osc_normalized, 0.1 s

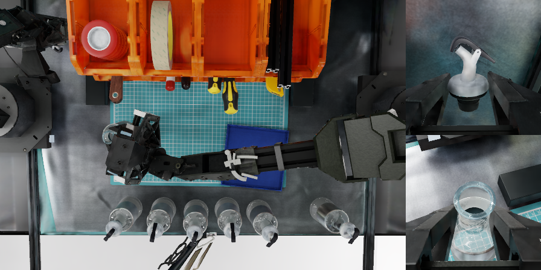R -55 200 124, 25 80 -54, 96 -29 1, 27. L 181 362 34, 12 2 -99, -11 99 0, 31. Camera -1 4 866, -7 0 -100, 1 -100 0

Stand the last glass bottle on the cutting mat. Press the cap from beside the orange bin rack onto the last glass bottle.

[0.002, -0.009, 0.008, 0.000, 0.000, 0.000, 0.53, -0.028, -0.018, 0.026, -0.030, 0.001, 0.016, 0.31]
